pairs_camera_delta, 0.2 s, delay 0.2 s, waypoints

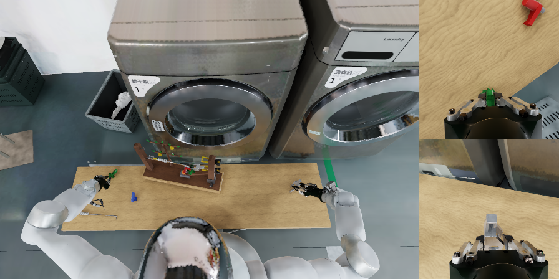R 478 256 1379, -50 -11 86, 84 -32 44, 32. L -579 221 1431, 2 -10 99, -84 -54 -4, 12. Camera 1491, -2 -47 -88

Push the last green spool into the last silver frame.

R: position x=-1 y=+3 z=+9 rotation rx=+0.2 ry=-0.1 rz=+0.0 grip=-32 | L: position x=+0 y=+0 z=+0 grip=-12
